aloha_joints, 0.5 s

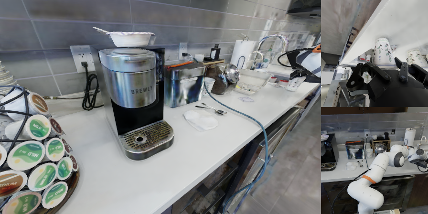R joints -38 58 -19 -69 56 169 -43, 551 -734 89, 48 -56 -68, 76 65 0, 81. Camera 328 606 370, 73 -47 -50, -54 -84 1
[-0.661, 1.004, -0.324, -1.199, 0.976, 2.949, -0.744, 0.91]

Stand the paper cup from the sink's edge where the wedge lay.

[-0.700, 0.774, -0.190, -1.446, 1.056, 2.970, -1.007, 0.92]
